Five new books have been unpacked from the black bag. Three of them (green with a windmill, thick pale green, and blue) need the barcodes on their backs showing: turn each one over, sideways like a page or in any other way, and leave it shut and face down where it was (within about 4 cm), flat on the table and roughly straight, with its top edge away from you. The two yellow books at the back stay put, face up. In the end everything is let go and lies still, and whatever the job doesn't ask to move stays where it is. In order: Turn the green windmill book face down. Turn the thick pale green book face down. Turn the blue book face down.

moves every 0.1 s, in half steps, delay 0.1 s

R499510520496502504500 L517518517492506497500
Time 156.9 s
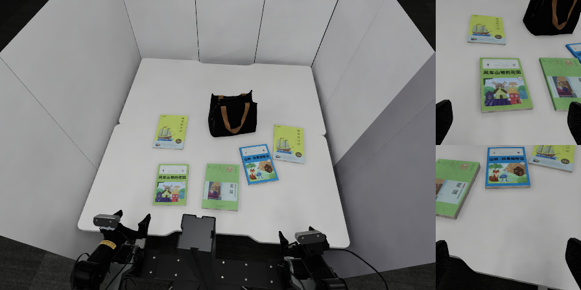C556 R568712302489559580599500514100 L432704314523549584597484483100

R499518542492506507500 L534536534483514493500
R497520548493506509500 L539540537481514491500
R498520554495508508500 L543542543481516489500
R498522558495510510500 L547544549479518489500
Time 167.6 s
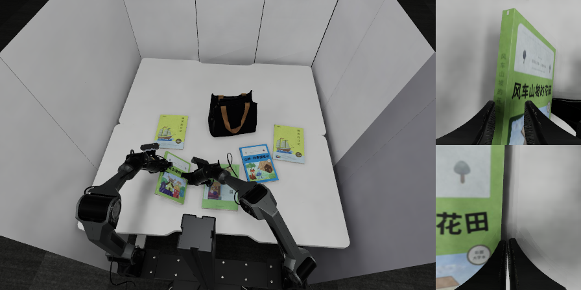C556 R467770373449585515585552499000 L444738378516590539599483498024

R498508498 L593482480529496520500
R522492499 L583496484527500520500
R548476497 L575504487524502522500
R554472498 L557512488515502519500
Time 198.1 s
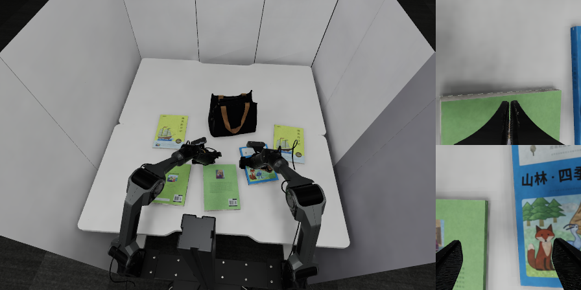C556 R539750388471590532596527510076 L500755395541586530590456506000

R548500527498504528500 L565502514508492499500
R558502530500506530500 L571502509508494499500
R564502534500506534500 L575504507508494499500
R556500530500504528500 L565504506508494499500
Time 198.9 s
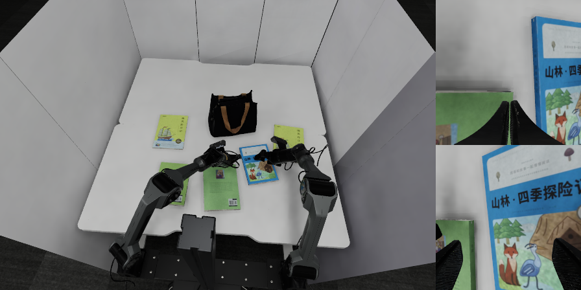C556 R557751396445577532582557504076 L521757394537585538590457508000

R553502518505504520500 L542506499
R543502513505504516500 L534506502504496500500
R537502512505504512500 L528504502
R533500510505504510500 L524504502
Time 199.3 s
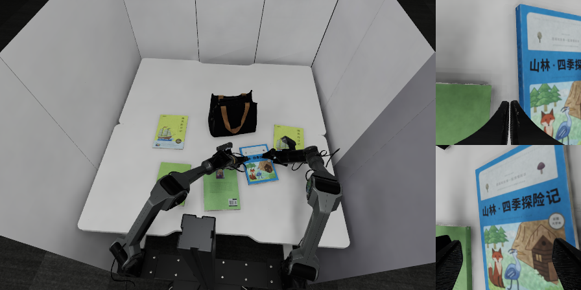C556 R565752398437570534575566504076 L528758393536585539590457509000

R529500510505504508500 L520502503
R527500510503504508500 L518502503
R527500510502504506500 L518502503
R527500508502504506500 L518502503
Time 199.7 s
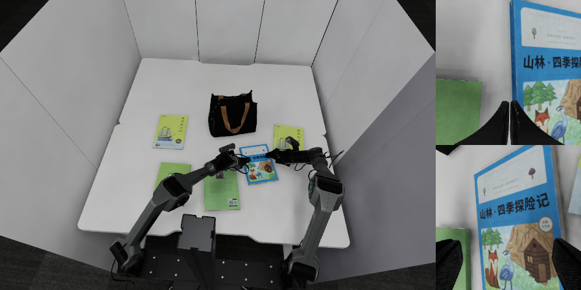C556 R568753399434566535572570504076 L531759392536585540590457510000

R524500506504504506500 L518502503504498498500
R518498507504502504500 L514502505
R514498505 L508500505
R512498505 L507500508
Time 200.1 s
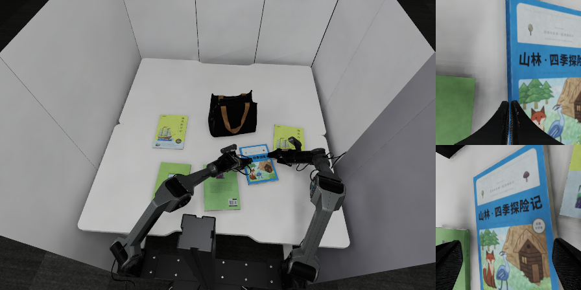C556 R570753400432565535570571504076 L532759392535584540590457511000

R510498505 L507498508
R510498505 L507498508
R510498505 L507498508
R510500503 L504500506
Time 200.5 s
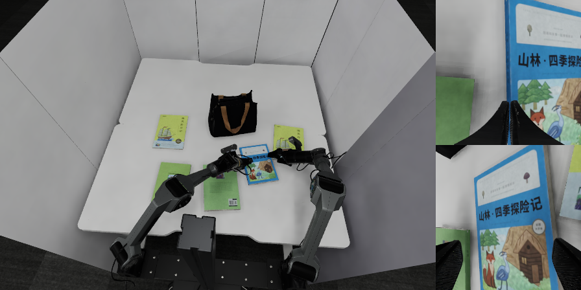C556 R570753400432564536570571505076 L533759392535584541590457511000

R506500504 L504500504
L504498504
L502496502
L502496502
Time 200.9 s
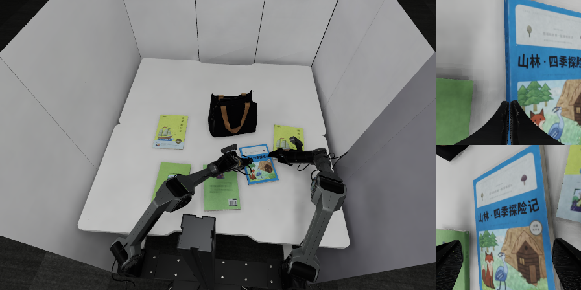C556 R571753400432564536570571504076 L533759392535584541590457510000

hold
hold
hold
R498524500 L494524500
R494548498 L490550499
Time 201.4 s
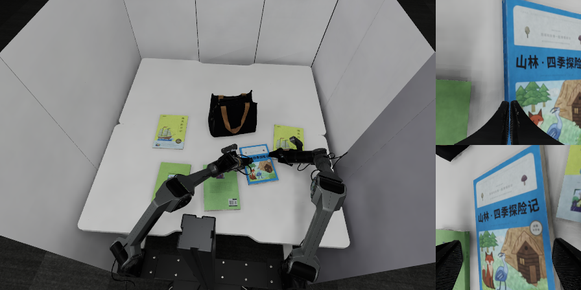C556 R571753400432564537570571505076 L533759393536583542589456510000

R494562496 L490566499
R492566495 L490572501
R489552493 L494558502
R485538493 L498542504
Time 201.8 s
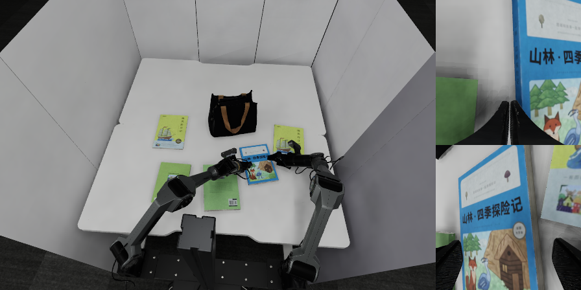C556 R571762400433564538570571504076 L533769392537583542589456509000

R473522492 L509524507
R463522488 L518520507
R448520479492494505500 L520518501498500502500
R440518472490488507500 L517518491498502500500
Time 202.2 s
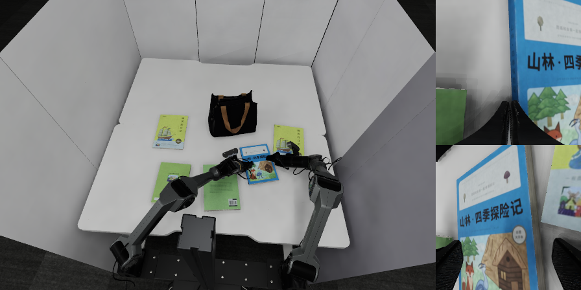C556 R568762401433562540570572506076 L536769395538582544588454509000

R442518468489484509500 L517518487500504498500
R446518468489486509500 L517518485
R435516464489482511500 L521518485
R429516461487480511500 L523516484500504496500
R425516459487478513500 L527516484502504494500
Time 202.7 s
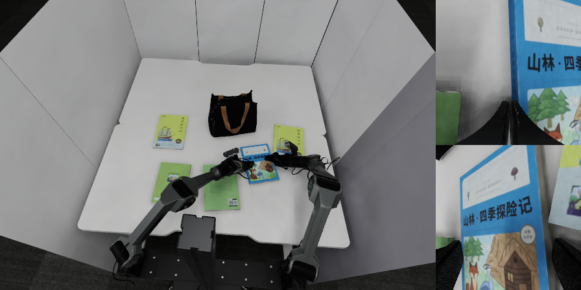C556 R568762401433562540570572506076 L536769395538582544588454509000

R419516457485478515500 L529516484502506494500
R415514456485476515500 L531516484501506492500
R409514452485474517500 L535514484503506492500
R404514450483472519500 L537514483503506492500
R404514450483472517500 L537514483503506492500
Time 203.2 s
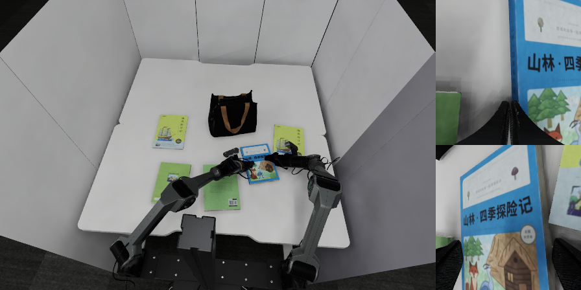C556 R568762401432562540570572506076 L536769395538582544588454509000

R404514450483474517500 L537514481503506492500
R404514448483474517500 L537514481503508492500
R404514448483474517500 L537514481501508492500
R404514448483474517500 L537514479501508492500
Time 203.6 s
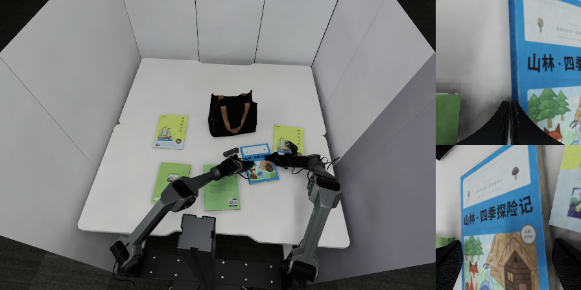C556 R568762402432562540569572507076 L536769395538581544588454509000

R406514448483474517500 L537514481501506492500
R404514448483474517500 L537514481501506492500
R404514448483474517500 L537514479501506492500
R404514448483474517500 L537514479501506492500
R403486454483470519487 L537514479501508492500
R397458461481468521487 L537514479501508492500
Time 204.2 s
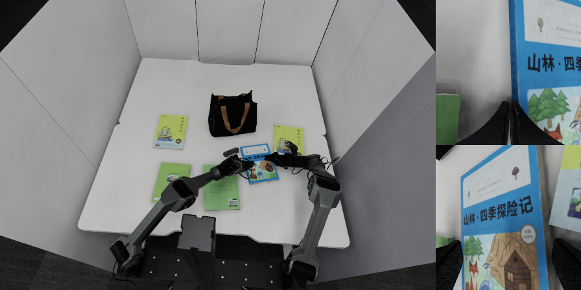C556 R568763402432562539570571507073 L536769395537581544589454509000

R399442459481468513470 L537514479501506492500
R399430453480468507475 L537514479501506492500
R388436443482468497476 L537514479501506492500
R382450440481468487487 L537514479501508492500
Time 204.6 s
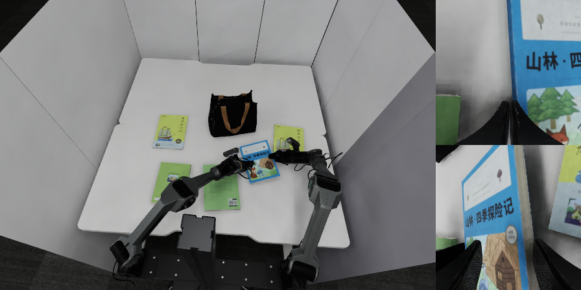C556 R570755403436567538574567506035 L536769396538581544588454509000

R380470438481470479489 L537514479503508492500
R381488436478474475494 L537514479503510492500
R385500434476476474494 L531514482502508494500
R387508431474478474500 L527512484504508496500
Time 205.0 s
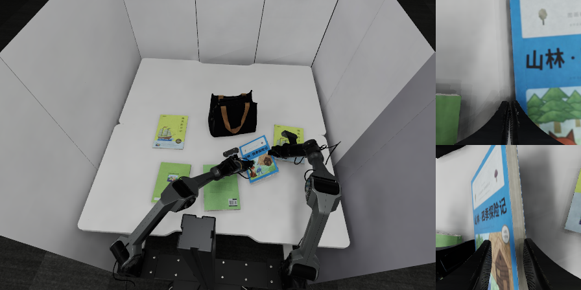C556 R566746403450578537586550509024 L536769396538581544588454510000

R391514431474482472500 L523512486502506496500
R395518431474484470500 L519512487502506498500
R395512433480488471500 L515510489
R395506435484492471500 L509510491500504498500
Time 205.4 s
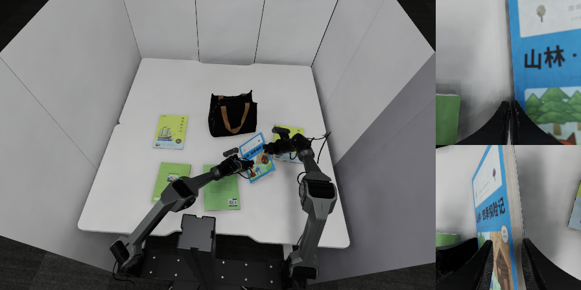C556 R560740402465586538594533510023 L536769396538581545588453510000

R398502443492494472500 L506510494500504500500
R405502452498498474500 L502510496500502502500
R425516459498498472500 L479490491
R446526466498500468500 L457472487500502504500
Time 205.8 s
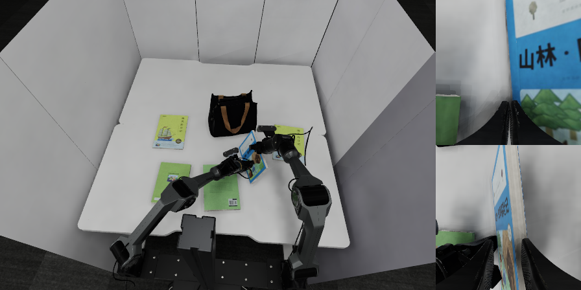C556 R545733398480588543598516513022 L536769395538581545588454510000

R466532472496500470500 L447464488
R472534474496500470506 L433458494500500504500
R476534476498500470506 L422458499
R476532478500500468500 L414462496500500506500
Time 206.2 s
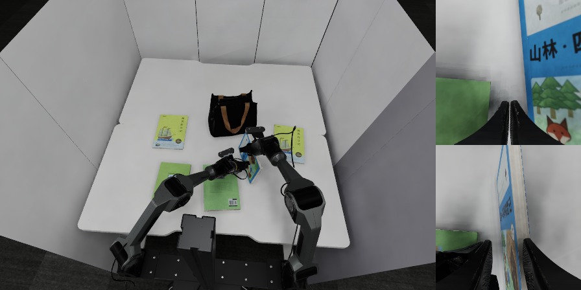C556 R540732397493588546599501514027 L527764392536582543589456509000

R487532481496500476500 L438474498
R489532481496500476500 L436482496
R489532483498502474500 L429486491500500504500
R483532483500500470500 L413488488
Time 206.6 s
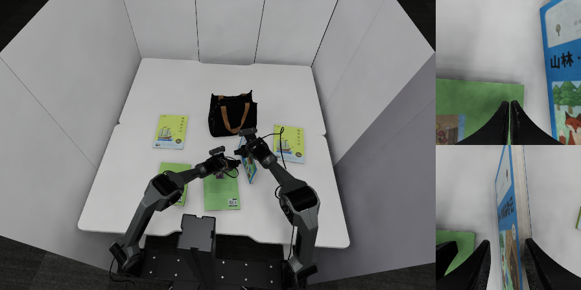C556 R537732396502587549598490515028 L517760391534583544590458509000

R487530485498500476500 L431488495500500504500
R489530487500502474507 L431488495500500504500
R489530489500502472506 L423488493498500504500
R487530489502502470500 L413490488498500504500
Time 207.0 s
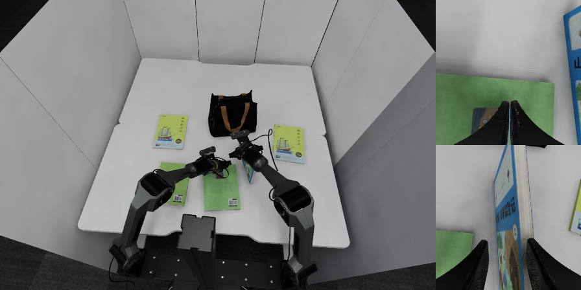C556 R533733395513584553596475516034 L504759389532584543592461509000

R491528491500502476500 L433492492
R491530491500500476500 L433494492500498504500
R489530489502500472500 L423492491
R485532489502498468500 L417492488500500506500
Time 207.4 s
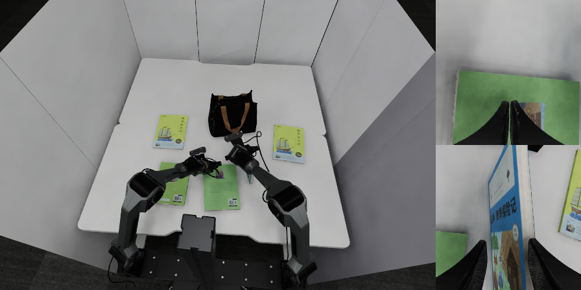C556 R531734395522580556592464516034 L494758387530585543592462509000

R483532491505498462500 L441494492
R485534491505498458500 L468496498
R486512495508498463500 L488496499
R484488499508496471500 L494496498
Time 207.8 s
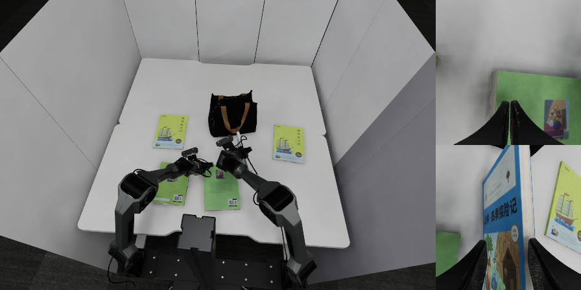C556 R527735394535572560583446516034 L486757386529586543593465509000

R494486500507498482500 L494498498
R502486502505500486500 L494498498
R510488503504500500517 L494498500
R518488505503500512517 L494498500
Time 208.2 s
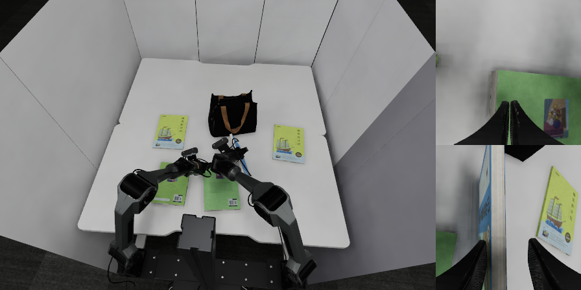C556 R526735394541568561577439516038 L486757386529586543593464509000

R528490506503500522528 L496500500
R541490507502500530521
R543496507502502534527
R542502505503502538519
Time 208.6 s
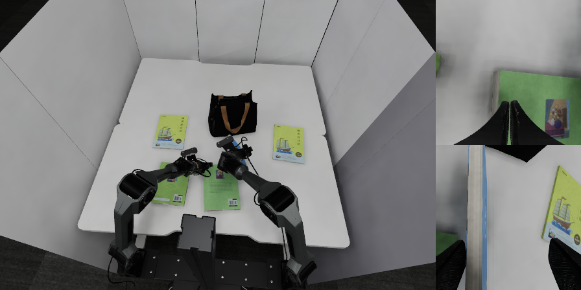C556 R531734395530573561585451517080 L485757386529586543593464509000

R528502504504502526508
R518510503504502528506
R512514501504502530505
R508510499504502526500
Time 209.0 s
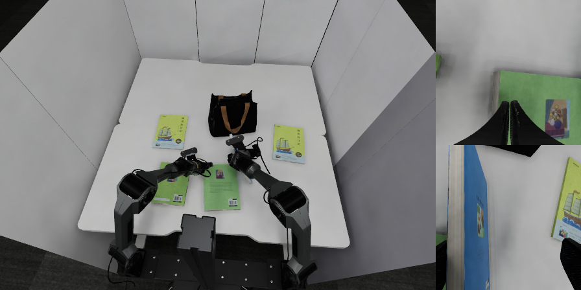C556 R535737395519577561592465516093 L485757386529586543593464509000

R500506500504502528487
R492502499504502530487
R492500499504502528493
R488498499503502518460
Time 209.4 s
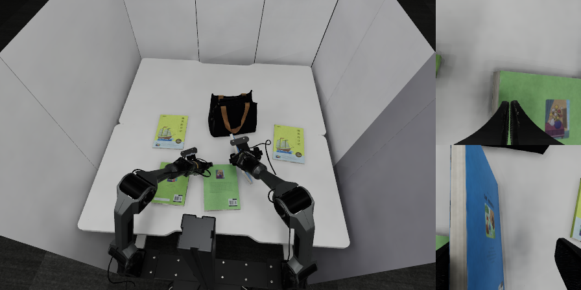C556 R534739395509579561596476515081 L485757386529586543593464509000

R486494499503502510460
R488494499502502504460
R490494499502502502460
R492494499502502502467
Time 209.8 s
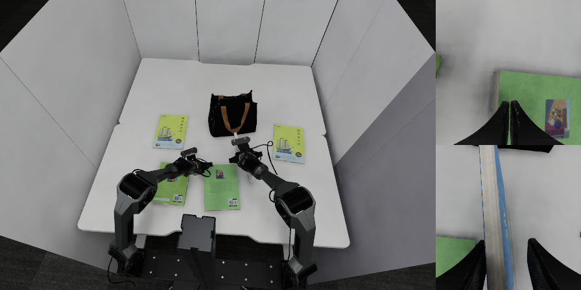C556 R533739395506579561597482514015 L485757386529586543593464509000

R494494500502500502486
R492494501502500502488
R492494501502500502488
R492494501502500502488
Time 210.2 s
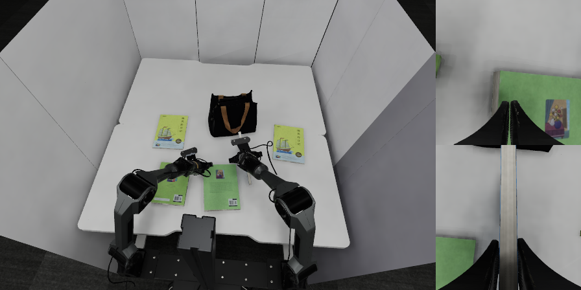C556 R533739395507579561597481514013 L485757386529586543593464509000

R494494500
R494494500
R494494500
R494494500
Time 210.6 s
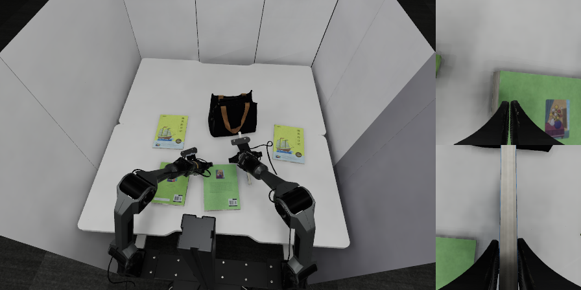C556 R533739395506579561597482513013 L485757386529586543593464509000

R498496502
R500496502
R502496502
R502496502
R502496502
R502496502
R502496502
R500496502
R500496502
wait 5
R500484500502500498490 L475486488502506504514
R500468500502500496490 L452474475507512510507
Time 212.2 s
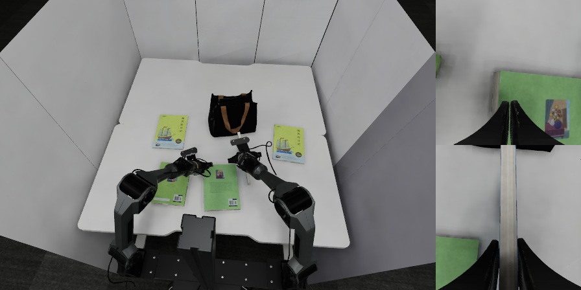C556 R532739395506579561598482513013 L485757386529586543593465509002

R500466500 L452470473509514511500
R506462500501502488490 L446466474511516511517
R514466499501504482490 L442462470513518513520
R516472497501504482490 L450468471513518513509
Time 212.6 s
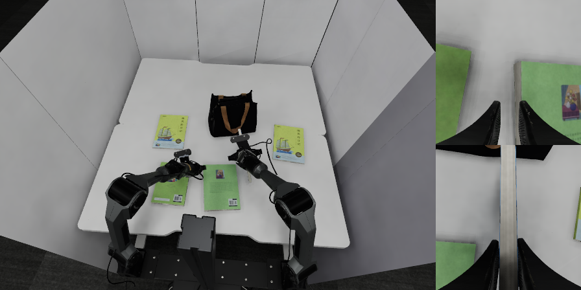C556 R533734396509578562597479512013 L476752381527586544595470501019

R532480500502506476490 L450466469511518513532
R546488503502506472490 L446462466513518515532
R544492503502506474490 L452466467511518515517
R553502506502506472490 L449468463509518515531
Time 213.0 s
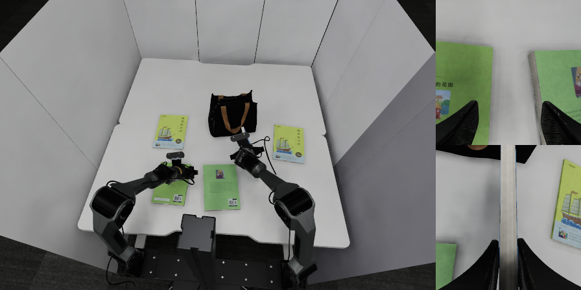C556 R537731396519575563594467511013 L468746375526585547597476491054

R561514508502508470490 L445466458509520519530
R557520506500508472490 L451472459507518518516
R558536504498510472490 L451472455507516516517
R560548502496510472490 L447468451507520520515
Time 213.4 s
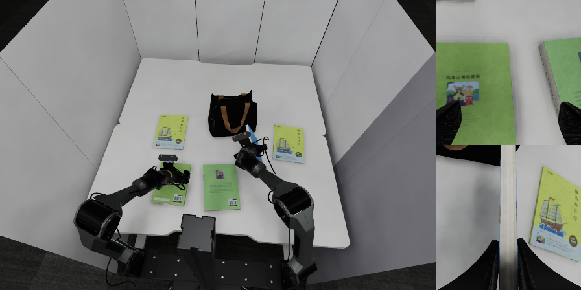C556 R543731399529570566589455509013 L459741369523583550597484481088

R552546500496508476490 L455472457507516518507
R544546497497508482490 L455470453505518518500
R538544495497508486490 L450468447505518518500
R530540494497506488490 L457474453505518518500
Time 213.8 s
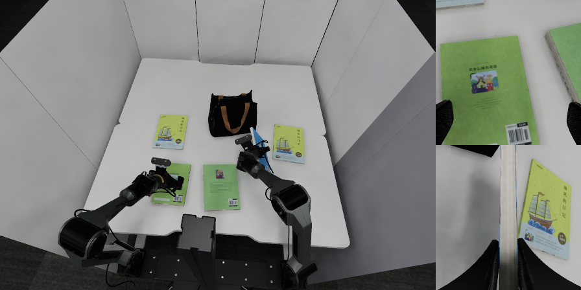C556 R548737400536567565585447507013 L452735362521582552595494471099

R520538493497506490490 L474488470501510512500
R510538493497504492490 L489498485498504506500
R508530493496504494514 L495500492
R507524491496504494508 L498502494
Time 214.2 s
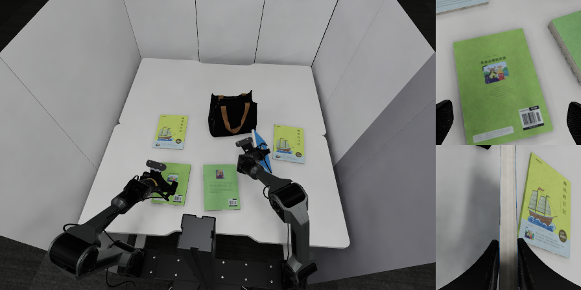C556 R550741400539566564583445505015 L448732358520582553594499466099

R501524492495502492522 L498502496
R493530490495504492516 L498502496
R485544489493506492526 L498502496
R483554487491508491519
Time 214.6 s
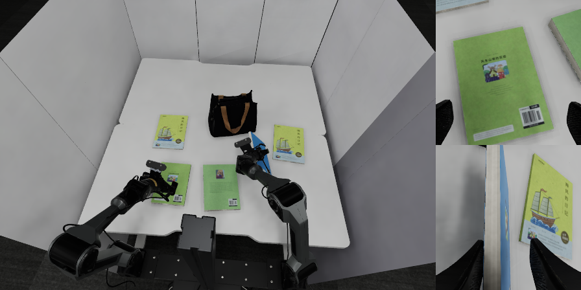C556 R548743400539565565583444506047 L447732357519583552594500466099

R487564487491508491527
R493570486491510491519
R503574486493510492529
R511572487495508492521
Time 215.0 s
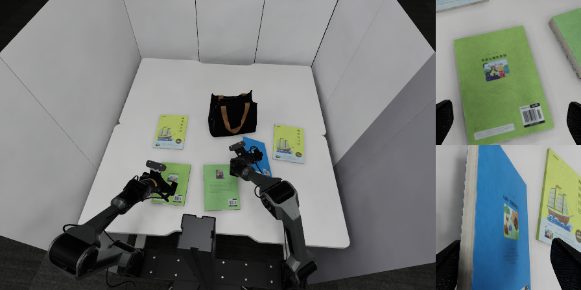C556 R543752400541566563582443507085 L447732357519583552594500466099

R509564487497508492510
R503558488497506492500
R503544486496504494500
R495524488498504494500
